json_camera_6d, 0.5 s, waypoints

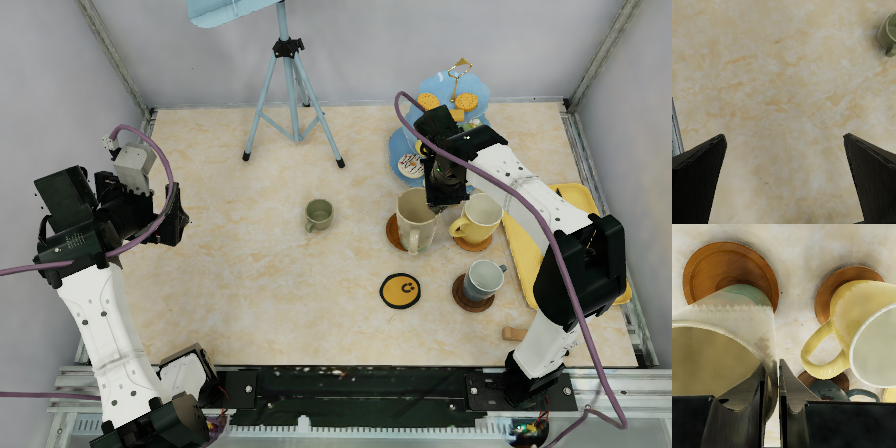R 211 -38 946, 7 15 99, 100 -6 -6, 7. L -305 -18 803, 24 -39 89, 96 21 -17, 87. Camera 950, -4 -49 -87
{"right": {"position": [0.211, -0.038, 0.946], "rotation": [-0.052, -0.986, 0.157, 0.996, -0.062, -0.060], "gripper": 0.007}, "left": {"position": [-0.305, -0.018, 0.803], "rotation": [0.124, -0.896, -0.427, 0.963, 0.212, -0.166], "gripper": 0.087}}

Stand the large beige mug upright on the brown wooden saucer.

{"right": {"position": [0.201, -0.050, 0.952], "rotation": [-0.020, -0.993, 0.117, 0.999, -0.023, -0.030], "gripper": 0.000}, "left": {"position": [-0.304, -0.018, 0.803], "rotation": [0.123, -0.897, -0.425, 0.963, 0.211, -0.167], "gripper": 0.088}}
